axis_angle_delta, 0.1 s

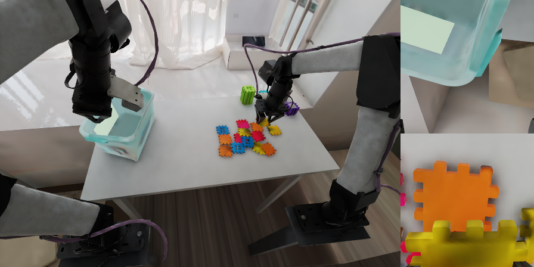R 363 -229 56, -1 0 -100, 3 -100 0, 43. L 246 304 257, 19 33 -92, -98 -3 -21, 61. Camera -92 103 560, 62 -10 -78, -10 -99 5

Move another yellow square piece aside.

right position: -3.5 -3.4 1.3; rotation: -0.04 0.31 0.95 0.7; gripper: 2.8
left position: 0.0 0.0 0.0; rotation: -0.43 -0.90 0.05 0.1; gripper: 6.2
